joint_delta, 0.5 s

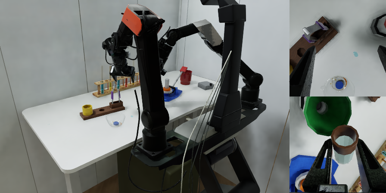R joints 55 137 -123 48 -4 -75, 314 97 147, 25 35 -90, 74 54 41, 27. L joints -6 97 -58 18 -22 37, 337 230 171, 39 -42 -82, -74 -67 -2, 77. Camera -496 756 501, 73 -57 -39, -61 -79 0

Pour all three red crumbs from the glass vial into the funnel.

R501491517480498502488 L500500500500500500501
